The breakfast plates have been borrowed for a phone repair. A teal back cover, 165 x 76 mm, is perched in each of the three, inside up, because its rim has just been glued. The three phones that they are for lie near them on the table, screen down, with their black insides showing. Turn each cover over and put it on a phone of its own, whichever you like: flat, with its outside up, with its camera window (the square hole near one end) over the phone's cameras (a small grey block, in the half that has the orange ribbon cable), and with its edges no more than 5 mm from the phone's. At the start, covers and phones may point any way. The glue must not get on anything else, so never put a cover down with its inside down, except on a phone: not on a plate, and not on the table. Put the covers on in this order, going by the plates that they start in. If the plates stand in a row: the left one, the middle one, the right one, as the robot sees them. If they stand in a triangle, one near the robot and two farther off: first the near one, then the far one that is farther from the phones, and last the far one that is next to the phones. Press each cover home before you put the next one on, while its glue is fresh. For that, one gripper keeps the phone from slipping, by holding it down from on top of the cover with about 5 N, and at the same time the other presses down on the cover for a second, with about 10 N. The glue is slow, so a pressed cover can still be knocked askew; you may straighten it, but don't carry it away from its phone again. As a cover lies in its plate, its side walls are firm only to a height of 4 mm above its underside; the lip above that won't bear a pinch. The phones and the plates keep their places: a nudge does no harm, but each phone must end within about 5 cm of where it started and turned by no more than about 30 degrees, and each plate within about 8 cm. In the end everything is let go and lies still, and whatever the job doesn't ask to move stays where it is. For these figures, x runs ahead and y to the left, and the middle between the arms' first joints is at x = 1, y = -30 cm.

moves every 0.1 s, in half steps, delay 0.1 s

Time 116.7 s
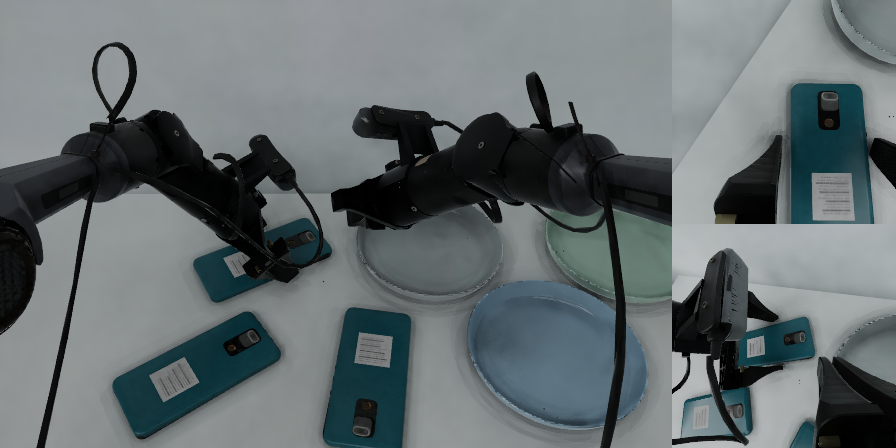C543 R507610368449572547586535538006 L483626371543587524548500412089

R490502502 L484458488499500487460
R482504504 L479468481495502485460
R464512507 L472478477494502481460
R451516508 L472482475493502479460
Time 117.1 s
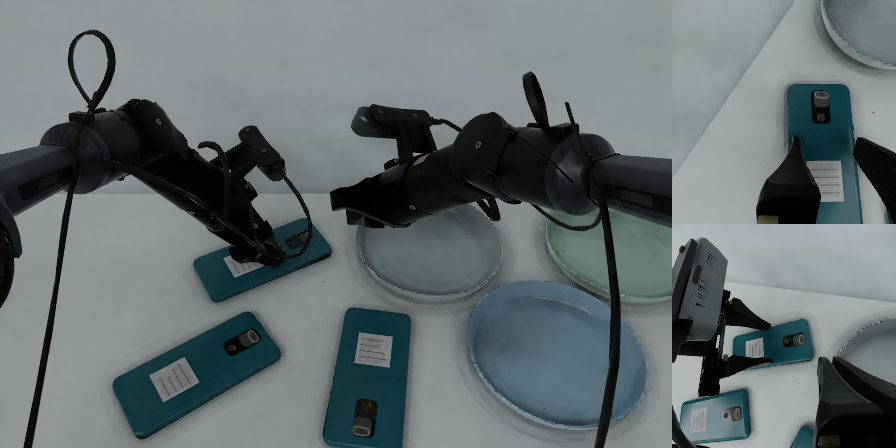C543 R507611370450572548586534538006 L481623370547585522547497412049

R442520508 L472480475494502476465
R440520507 L473478473494504476482
R440520507 L471476473494504476500
R441520506 L470476472493504475500
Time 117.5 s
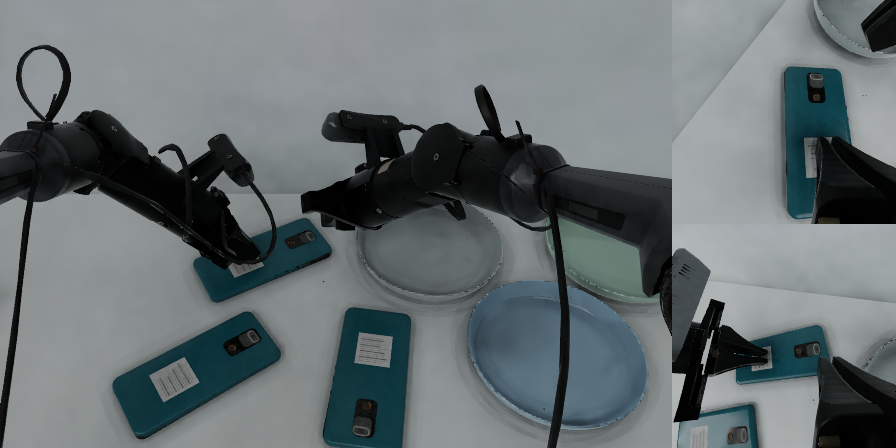C543 R498614372450572548586534538006 L476623366556581518545489411007

R445522504 L482480479496502482500
R448524501 L493482488499502487500
R454528500 L501484493499500494500
R460528498 L506486493
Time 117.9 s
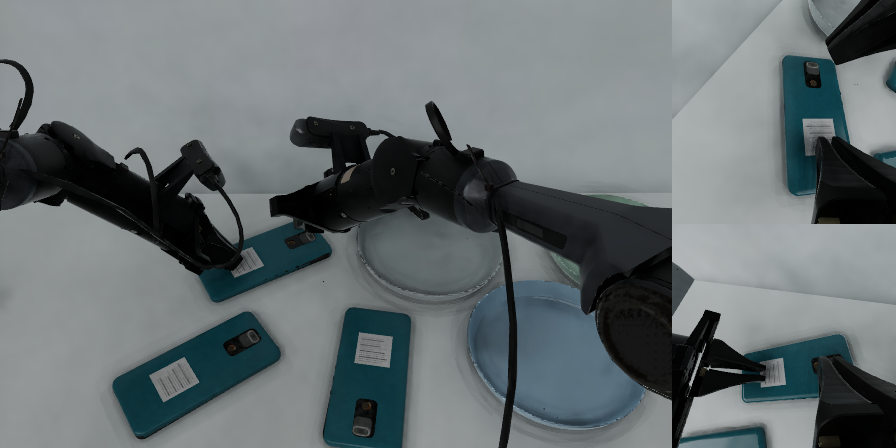C543 R490617374450572549586534538006 L472623364562577516543484411007

R470524496 L506488493
R480518494 L504490494
R488522492 L504492494
R492528492 L504494494
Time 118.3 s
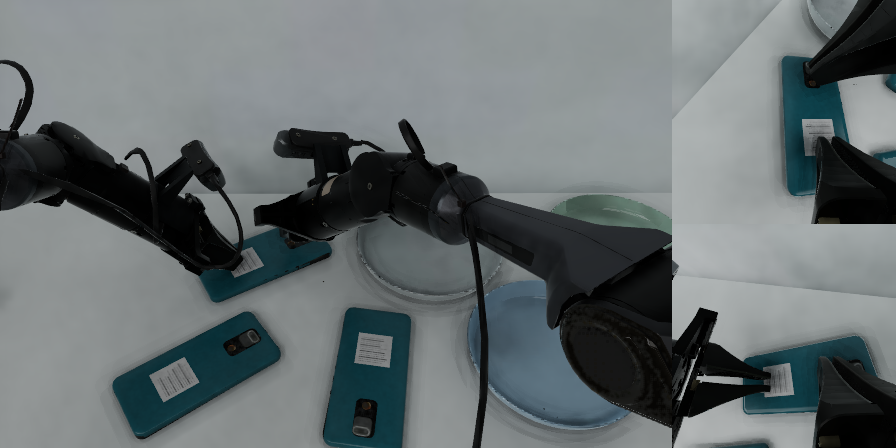C543 R486621375450572548586534538006 L472623364562577516543484411007

R493532494 L504496494
R493532494 L505498496
R495532489496498500500 L503506497
R497534484493498499500 L503514497
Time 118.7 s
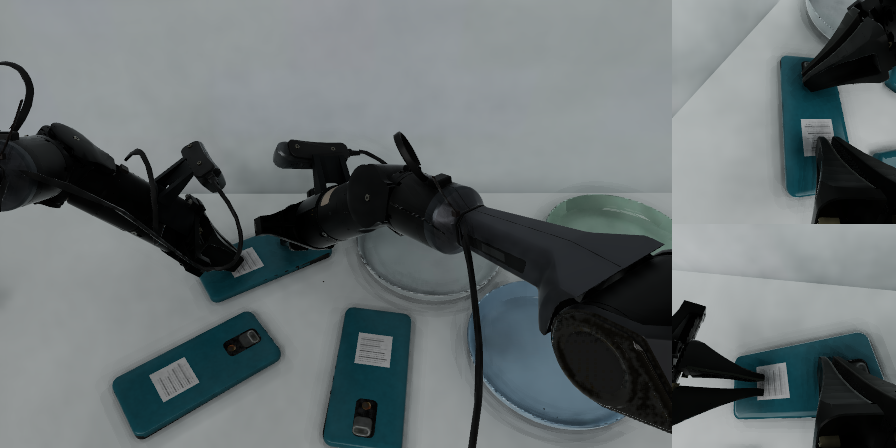C543 R486625375451572548586533538006 L472623364562577516542484411007

R503560472487498495500 L500524491497498497500
R510586463480498489500 L499528487493498499500
R510586463480498489500 L493552475486498502500
R510584463480498489500 L488580462478500505500
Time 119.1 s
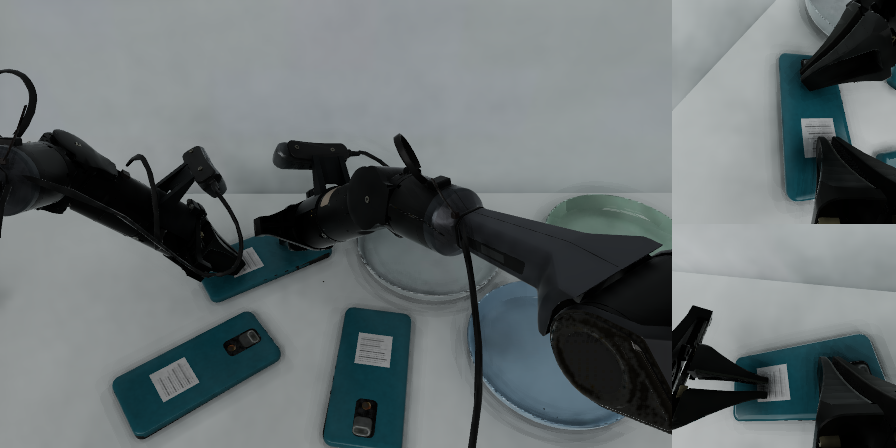C543 R486625375450572549586533539006 L473625364563576516542484410007

R512586462478496490500 L488578462478500505500
R511588460478496490500 L489576461480500504500
R509584461478496490500 L489578461480500504500
R507582462480496489500 L489580461478500505500
R507580462480498489500 L489576461478500505500
